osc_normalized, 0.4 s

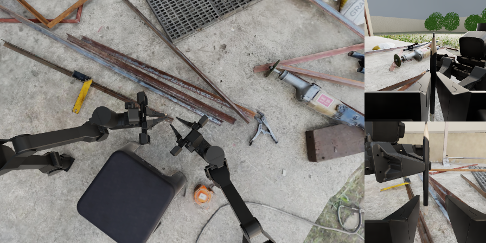R 375 68 189, 30 95 0, 95 -30 1, 31. L 373 108 225, 52 -85 0, -85 -52 1, 5. Camera 299 7 768, 16 7 -99, 43 -90 1

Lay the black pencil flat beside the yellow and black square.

[-0.097, -0.309, 0.031, -0.004, 0.005, -0.033, 0.29, -0.151, 0.517, -0.162, 0.263, 0.409, 0.242, 1.00]
